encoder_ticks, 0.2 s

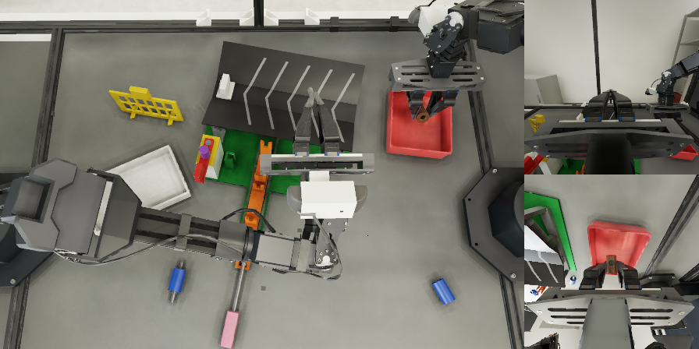R joints -54 2 35 8 65 32, 197 -292 61, -25 1 -97, 0 -100 0, 20. L joints -9 48 -29 100 102 -107, 124 -73 244, 98 0 22, 0 -100 0, 4. Camera -146 -1 780, 30 0 -95, -1 -100 0
1436,2072,2451,2135,2789,2413,20,1943,2596,1717,3182,3207,828,4

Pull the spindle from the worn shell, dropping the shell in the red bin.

1433,2078,2458,2134,2789,2412,0,1943,2596,1717,3182,3207,828,0
